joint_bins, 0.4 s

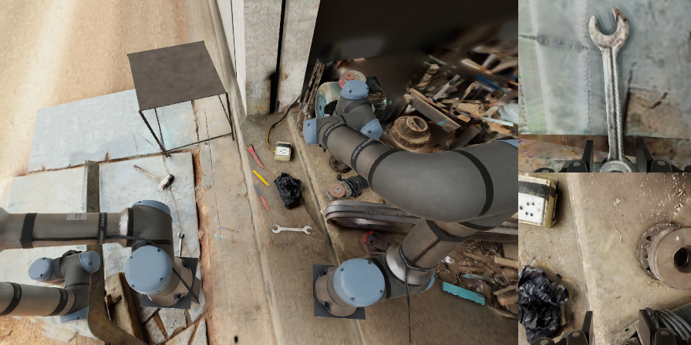R joints -75 -101 -114 -54 90 8, 518 -277 190, 0 0 -100, 12 -99 0, 45. L joints 17 -151 -128 8 90 89, 13 705 -183, 0 -2 -100, 29 -96 2, 41. Camera -121 -10 1073, 50 1 -87, 5 -100 2

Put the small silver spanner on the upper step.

128 128 128 128 128 128 129 128 127 128 128 128 128 6
